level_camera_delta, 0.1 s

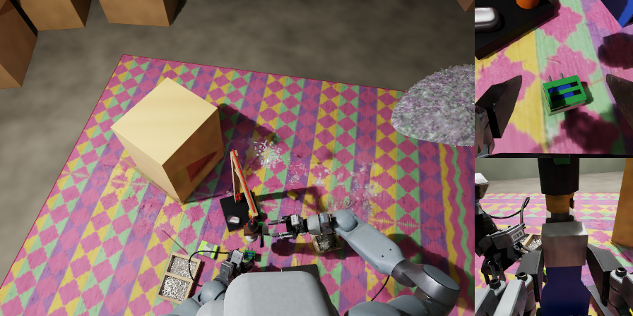R 85 1191 328, -97 22 -2, -2 1 100, 38. L 5 1364 273, 38 68 63, 90 -13 -41, 76. Camera 1476, -2 88 48, 100 2 0

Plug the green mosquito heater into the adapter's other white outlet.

R500500500500500500462 L506524489492486508501
